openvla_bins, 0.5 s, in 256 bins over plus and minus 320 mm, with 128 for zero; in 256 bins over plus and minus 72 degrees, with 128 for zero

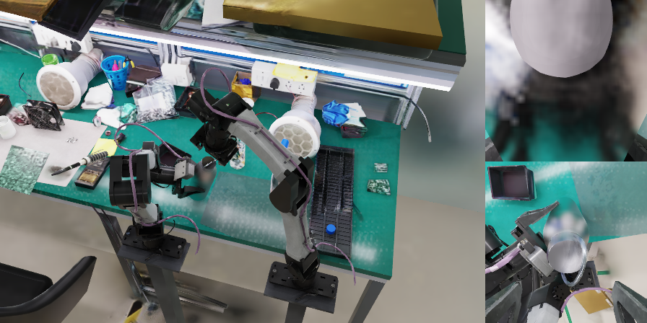R -90 -21 1254, -21 42 88, 80 59 -9, 69. L -134 60 1422, 94 14 31, 0 91 -42, 71. Camera 1260, 0 -65 -76

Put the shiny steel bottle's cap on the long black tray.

126 131 134 121 142 153 198 128 127 128 129 128 128 85
